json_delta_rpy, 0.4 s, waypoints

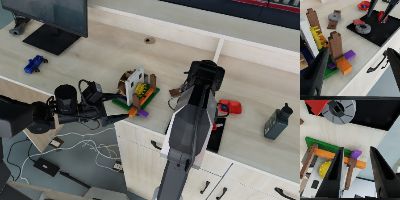R 321 -338 80, 21 32 -92, -98 8 -19, 33. L 285 -161 117, 51 -85 -15, -86 -52 0, 80. Camera -140 -330 704, 62 11 -78, 20 -98 2

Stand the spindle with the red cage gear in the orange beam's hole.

{"right": {"position": {"x": -0.1, "y": -138.5, "z": -9.4}, "rotation": {"roll": -10.6, "pitch": -15.7, "yaw": 20.4}, "grip": 0.32}, "left": {"position": {"x": 0.1, "y": -0.2, "z": 0.2}, "rotation": {"roll": 0.1, "pitch": 0.0, "yaw": 0.0}}}
